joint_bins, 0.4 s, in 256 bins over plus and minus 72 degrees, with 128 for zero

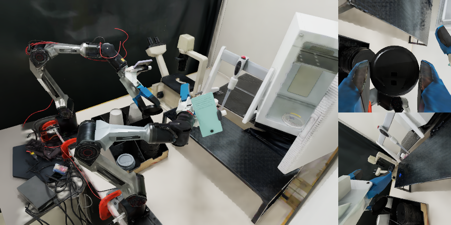R joints -32 54 -45 80 62 110, 337 -179 337, 86 48 -18, 10 -50 -86, 97. L joints -27 72 -64 -46 47 114, 241 -50 252, 28 -76 -58, 9 -58 81, 83. Camera -299 -654 847, 59 54 -60, 74 -67 12

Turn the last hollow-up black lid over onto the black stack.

128 128 128 128 128 128 177 99 130 128 170 116 135 142
